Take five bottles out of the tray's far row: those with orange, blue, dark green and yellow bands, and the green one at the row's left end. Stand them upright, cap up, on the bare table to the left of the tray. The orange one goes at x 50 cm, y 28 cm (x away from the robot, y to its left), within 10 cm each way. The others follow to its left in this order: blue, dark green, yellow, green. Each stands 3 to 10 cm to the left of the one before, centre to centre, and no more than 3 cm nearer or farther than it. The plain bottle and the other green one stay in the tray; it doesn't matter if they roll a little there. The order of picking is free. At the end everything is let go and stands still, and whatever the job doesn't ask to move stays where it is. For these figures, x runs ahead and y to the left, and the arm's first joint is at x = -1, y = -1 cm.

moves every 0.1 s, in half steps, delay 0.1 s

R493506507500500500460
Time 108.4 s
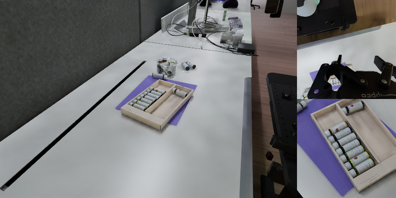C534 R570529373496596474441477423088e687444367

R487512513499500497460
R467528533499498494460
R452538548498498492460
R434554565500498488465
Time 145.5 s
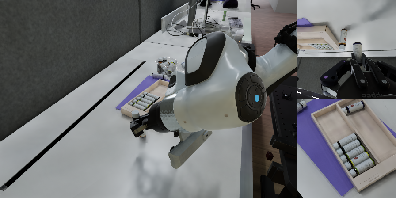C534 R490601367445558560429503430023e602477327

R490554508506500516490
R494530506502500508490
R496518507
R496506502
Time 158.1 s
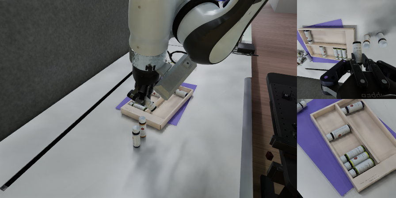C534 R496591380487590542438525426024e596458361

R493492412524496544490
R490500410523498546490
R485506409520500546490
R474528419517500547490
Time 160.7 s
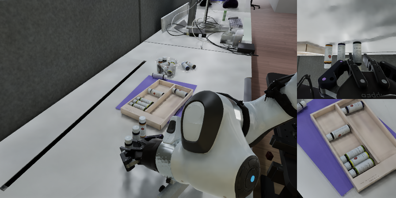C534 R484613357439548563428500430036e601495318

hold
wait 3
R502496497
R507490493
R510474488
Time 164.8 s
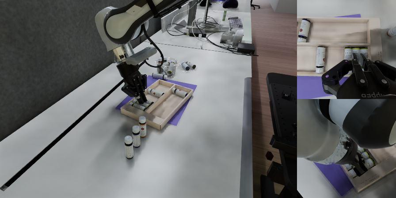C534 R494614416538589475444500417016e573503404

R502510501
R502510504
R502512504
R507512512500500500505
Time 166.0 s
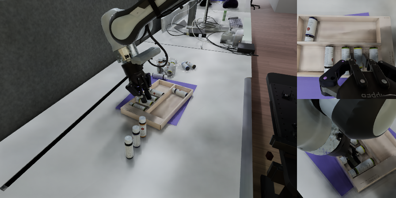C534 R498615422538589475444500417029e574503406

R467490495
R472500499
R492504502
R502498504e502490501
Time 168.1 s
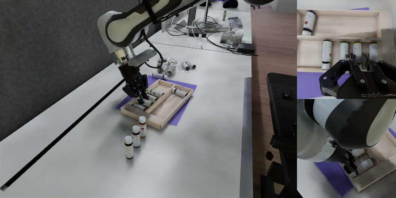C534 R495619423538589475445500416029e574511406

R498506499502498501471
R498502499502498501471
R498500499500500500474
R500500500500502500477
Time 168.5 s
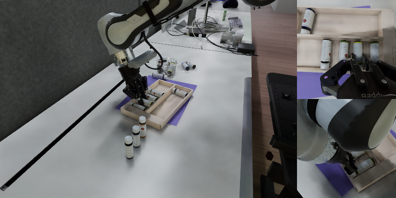C534 R495620423538589476446500416023e573511406

R500500500500502500477
R498500499499500502477
hold
hold
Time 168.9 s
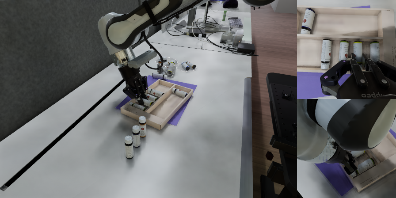C534 R495620423538589475446500416023e573511406

hold
hold
R500490500
R501480498
R501454498
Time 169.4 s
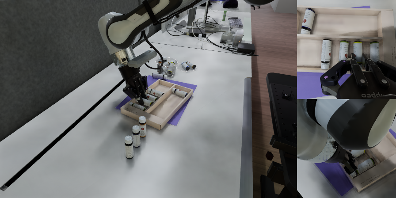C534 R495618423538589475446500416023e574508406

R504438498
R501424477508502505490
R496422455517502511490
R495438423526500519490
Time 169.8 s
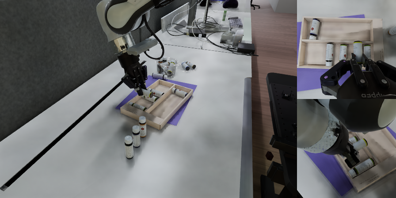C534 R493603419533592479445501417023e577493402

R496452414531500522490
R496470414535498527490
R496468414536498528490
R494470410537498531490
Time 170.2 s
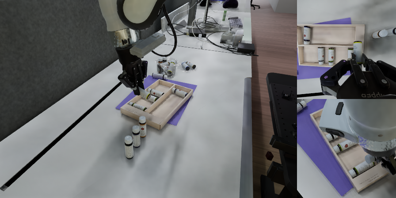C534 R491594401516599502444510418023e584470387

R494472410536498533490
R493478412535496535490
R493478412535494537490
R491480411533494541490
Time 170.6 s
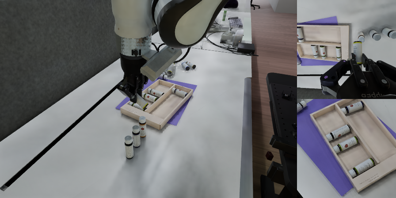C534 R489589381491596526443516419023e593459370

R491482408530496541490
R488486409527496544490
R482488410525496545490
R482502407523496546490
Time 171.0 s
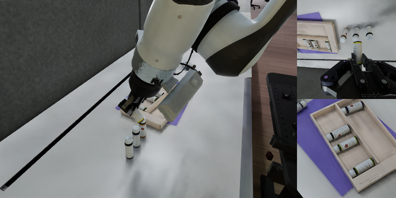C534 R487585361462583542441514420023e600459351

R479510408523498546490
R473534420519498544490
R468554436518498543490
R467576474514498538490
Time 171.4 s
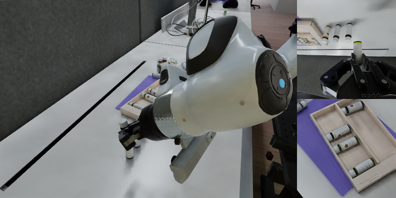C534 R484592344440561552439506421023e604472330

R467582495513500535490
R476568511509500523490
R478552507506498516490
R486526507502498508490
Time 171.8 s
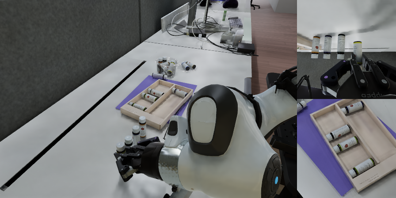C534 R480607345431547555438500422023e604491318

R490516505
R495506497
R495500497e504512493
Re505510492
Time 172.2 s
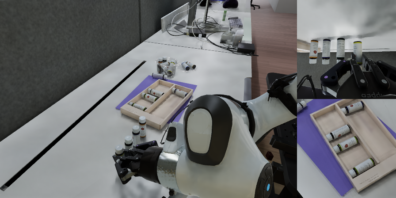C534 R479609346430545555438499422023e603495317

hold
hold
hold
hold
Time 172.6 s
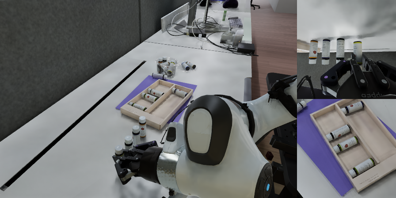C534 R479609345430545555438500421023e604497316

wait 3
R500510500
R500518500
R500518500
R498512499
R497504501500502500514
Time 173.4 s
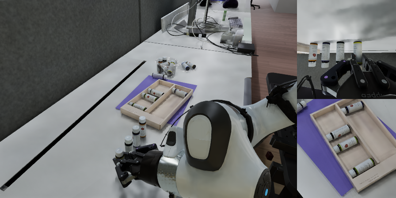C534 R479612345430545555438500421023e603499315

R499502502500502500513
R500504500500500500513e506510494
R501502498498500499506e507508493
hold
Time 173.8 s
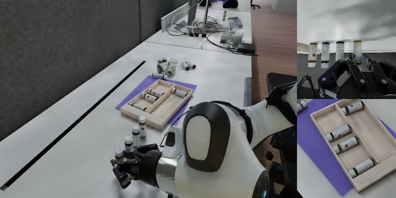C534 R479612345430545555438500422036e603499315

hold
hold
hold
hold
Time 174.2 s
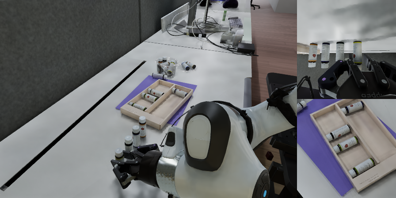C534 R479612345430545555438500422036e605498315

hold
R505496496
R509490494
R514470490501500498500
R516454487501500496500
R513434494496500483500
R512424503494500472500e493394551
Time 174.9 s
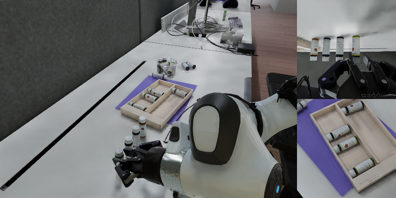C534 R482604343432548555438502421036e605489318

R510432533492502461500
R512446551491502458500
R515476569491504456492
R512486573488504456492
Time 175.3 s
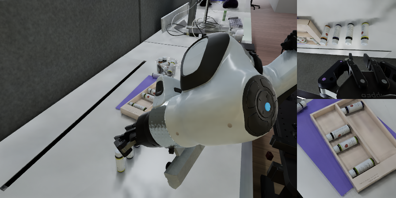C534 R483591352449569552440515421034e601471334

R510502576486508455495
R509506575484508454500
R508512572479508455500
R507512569475510458500
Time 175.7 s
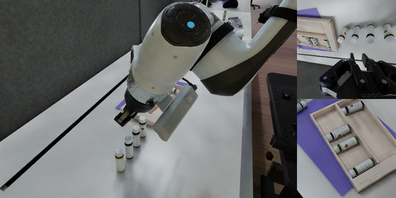C534 R485592369476586545442525422029e593464353

R507516574471510460500
R506518571470508462500
R506522568465508465500
R505524570463508469500
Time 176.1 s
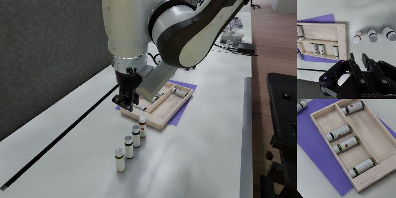C534 R488595385503596526444524421029e586467371

R503522569461506472500
R501524568461506472500
R504528564461504475500
R501530565462502478500
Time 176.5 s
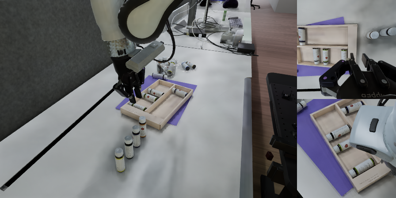C534 R489599401523597499444512418029e579477387

R501532560466500483500
R501532558470500483500
R500532540479500489500
R497532527485500493500
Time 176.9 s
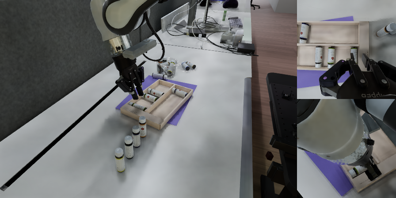C534 R491606413534592479444501417029e575493399

R496524509493500496500
R499516502
R499508497
R501504498
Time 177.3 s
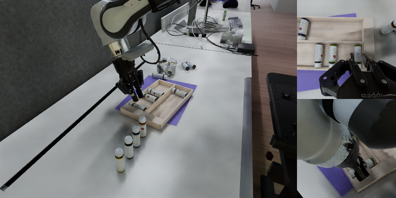C534 R490610415535591476444500417029e573502402

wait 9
R506512494
R514522490
R513526492
R508518495
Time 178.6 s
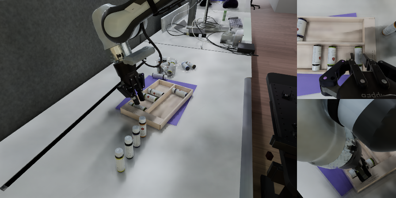C534 R492614413535591476444500417029e573502402

R503508499
R502510501
R502508501
R502510504
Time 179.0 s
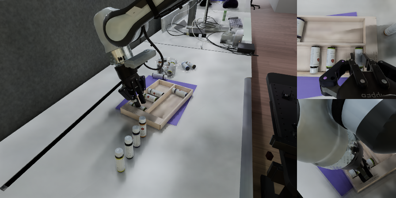C534 R492615413535590476444500417029e573501402

R506508509
R509508515
R513508520
R516508523
R516510520
R514510519
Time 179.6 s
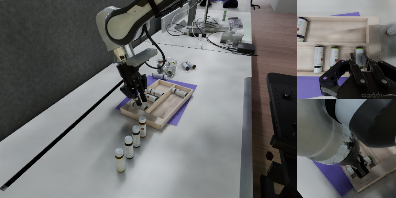C534 R494615416535590475444499417029e574500403

R510504511
R506500506
R482498495
R457496489
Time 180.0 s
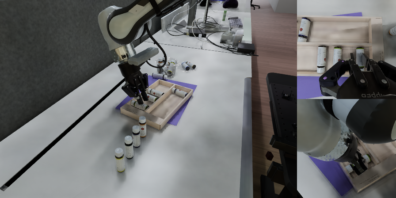C534 R494614417535591476444499417029e574502404

R465496492
R488500500
R504498505
R502496504
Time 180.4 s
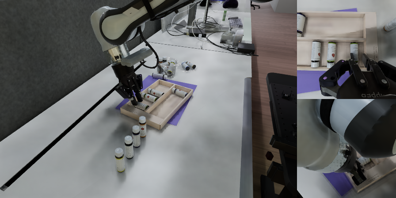C534 R489614416535591476444500417029e573508403

hold
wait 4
R502500504
R505500508500498500500
R503510507
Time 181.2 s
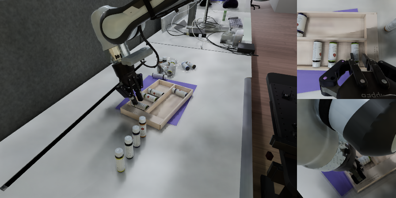C534 R490614417535591476445500417029e573508403

R502520501
R498528499
R497526501
R497516501
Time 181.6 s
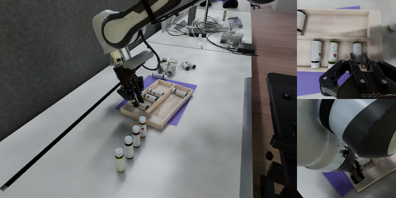C534 R490619417535591476445500417029e573510403

R498512499
R498506499502500501471
R497502501502500501471
R500498500500500500474
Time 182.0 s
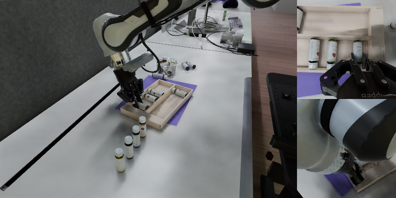C534 R490620417535591477445500417024e572512403

R500500500500500500476
R500500500500500500477
R500500500500500500477
R500490500
R501480498
R504450498
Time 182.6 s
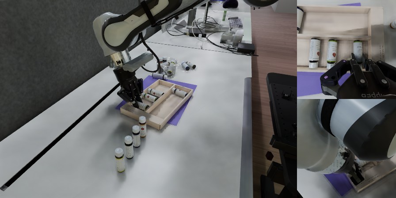C534 R490618417535591477445500416023e573508403

R504430498
R500418474512500503490
R496420447523500508490
R493436415538498515490
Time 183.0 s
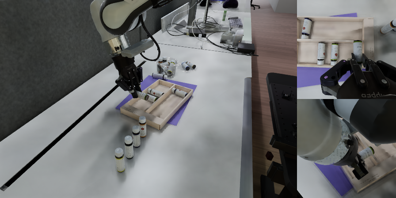C534 R489603413532593484445504417023e575493398

R493446407541498517490
R493460412545494519490
R492462414544494521490
R490462410544492524490
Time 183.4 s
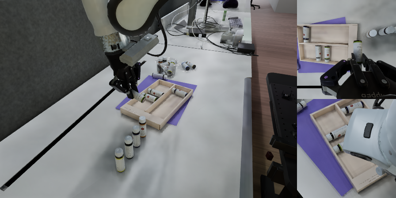C534 R486592393519597514446522419023e581474380

R492462409542490527490
R488468409540488531490
R489470407536486533490
R486474408531486537490
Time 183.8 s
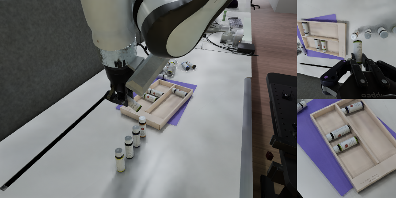C534 R483585372496591541448533422023e589465362

R486474405528486542490
R486482405520486546490
R485488402516486549490
R481504404512488548490
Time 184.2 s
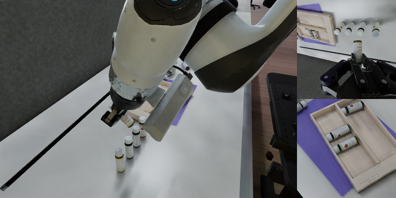C534 R480581350464578552446528421023e596465347

R478514405511490550490
R475550422506492549490
R475572439503494550490
R476590475502496544490
